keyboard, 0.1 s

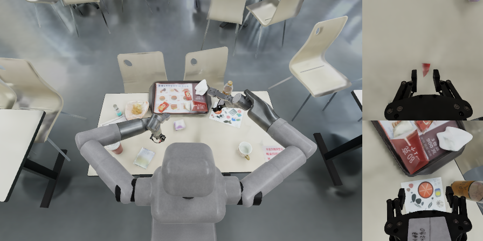R 223 1020 654, -33 81 49, 45 -32 83, 69. L -128 1165 479, 3 100 8, 90 1 -43, 28. Camera 1198, 1 89 46, 100 -1 0

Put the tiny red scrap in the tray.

L> f3 x2
